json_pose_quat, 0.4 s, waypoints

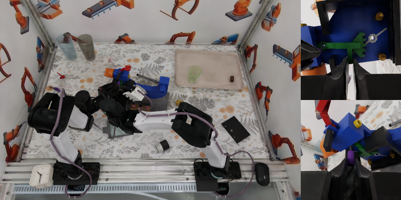R 332 127 181, 99 -10 -8, -13 -67 -74, 11. L 374 154 132, 64 -76 -8, 2 12 -99, 7. Camera -172 7 954, 49 -2 -87, -1 -100 2
{"right": {"position": [0.332, 0.127, 0.181], "rotation": [0.242, -0.657, 0.330, -0.633], "gripper": 0.011}, "left": {"position": [0.374, 0.154, 0.132], "rotation": [0.263, -0.219, 0.701, -0.626], "gripper": 0.007}}

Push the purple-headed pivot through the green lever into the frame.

{"right": {"position": [0.327, 0.123, 0.179], "rotation": [0.235, -0.658, 0.329, -0.636], "gripper": 0.000}, "left": {"rotation": [0.264, -0.218, 0.701, -0.626], "gripper": 0.000}}
